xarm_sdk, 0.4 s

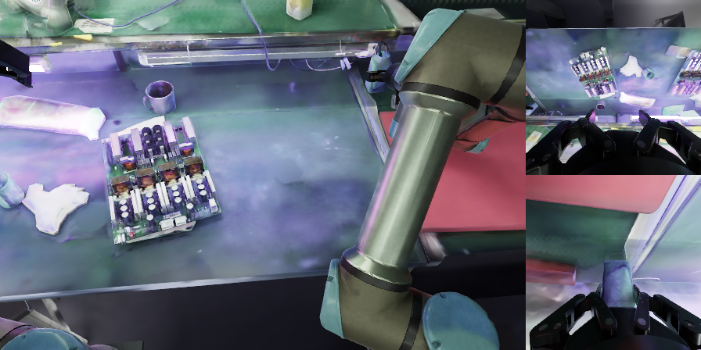R 800 -455 71, 83 3 -56, -3 100 0, 61. L 371 363 438, 50 -2 -87, 2 100 -1, 88. Camera -106 6 801, 59 -6 -80, -9 -100 1
right.set_servo_cartesian([799.6, -455.2, 71.3, -179.8, 55.9, -177.9])
right.set_gripper_position(590)
left.set_servo_cartesian([370.9, 362.7, 438.1, -179.1, 30.0, 179.4])
left.set_gripper_position(850)

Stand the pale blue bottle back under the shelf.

right.set_servo_cartesian([799.5, -455.2, 66.1, -179.7, 55.9, -177.9])
right.set_gripper_position(196)
